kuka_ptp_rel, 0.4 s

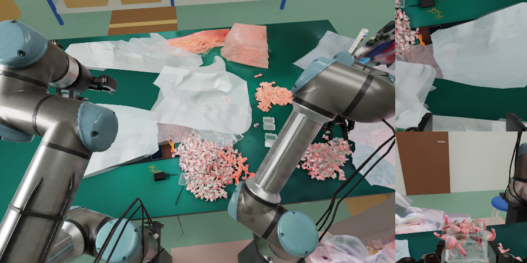R joints 51 -47 75 -54 -121 -14, 366 -550 118, -93 7 -37, 8 100 0, 54. L joints 72 -127 112 -103 -81 -14, 373 309 436, 49 0 -87, 2 100 1, 87. Camera -114 24 934, 55 -1 -83, -4 -100 -2

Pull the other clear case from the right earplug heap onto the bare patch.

R: PTP_REL {A1 -0.16, A2 0.19, A3 -0.38, A4 0.34, A5 0.14, A6 39.42}
R: GRIP(12.9)
